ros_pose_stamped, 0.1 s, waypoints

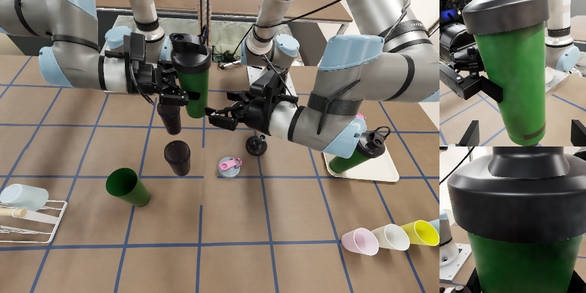R 421 -15 351, -17 95 -26, 98 17 -1, 78. L 469 36 338, -58 -74 -34, -75 64 -13, 88. Camera 819 15 709, -50 7 -86, 2 100 6
right_pose: {position: {x: 0.4211, y: -0.0150, z: 0.3514}, orientation: {x: -0.511, y: -0.607, z: -0.389, w: 0.467}}
right_gripper: {position: 0.0782}
left_pose: {position: {x: 0.4690, y: 0.0365, z: 0.3385}, orientation: {x: 0.306, y: -0.758, z: 0.290, w: 0.498}}
left_gripper: {position: 0.0878}

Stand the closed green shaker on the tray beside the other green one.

right_pose: {position: {x: 0.4212, y: -0.0151, z: 0.3505}, orientation: {x: -0.513, y: -0.606, z: -0.392, w: 0.465}}
right_gripper: {position: 0.0375}
left_pose: {position: {x: 0.4662, y: 0.0384, z: 0.3143}, orientation: {x: 0.370, y: -0.699, z: 0.282, w: 0.543}}
left_gripper: {position: 0.0875}
